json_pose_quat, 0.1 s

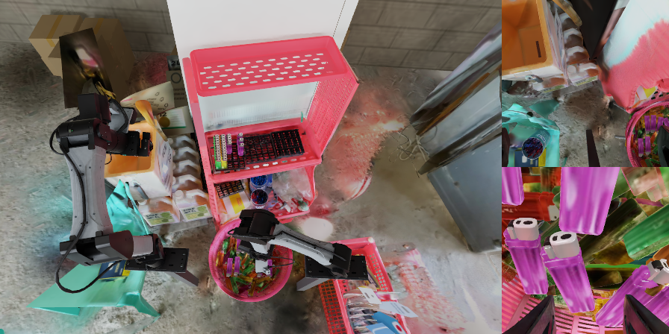R 117 -49 -309, 26 8 -96, -17 98 3, 46. L 272 347 303, 47 -2 -88, -2 -100 1, 98. Camera -161 -19 981, 48 2 -88, 4 -100 0
{"right": {"position": [0.117, -0.049, -0.309], "rotation": [0.135, -0.082, 0.987, 0.028], "gripper": 0.046}, "left": {"position": [0.272, 0.347, 0.303], "rotation": [0.009, 0.970, -0.008, 0.243], "gripper": 0.098}}

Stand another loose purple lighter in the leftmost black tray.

{"right": {"position": [0.111, -0.068, -0.319], "rotation": [0.127, -0.085, 0.988, 0.007]}}
